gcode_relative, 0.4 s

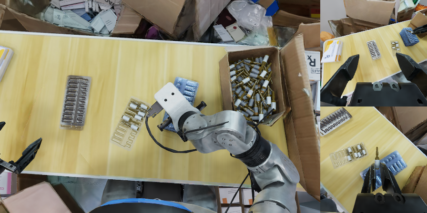R 262 -21 97, 49 37 -79, 68 -72 9, 9. L 166 281 207, 75 -32 -58, -37 -93 4, 81. Camera 113 -3 753, 22 1 -98, 4 -100 0

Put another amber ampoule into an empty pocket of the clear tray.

T1 G91 G1 X-49.6 Y56.9 Z-30.3 A-5.0 B1.8 C17.7 S2.3
T2 G91 G1 X0.0 Y0.0 Z0.0 A0.0 B0.0 C0.0 S82.0
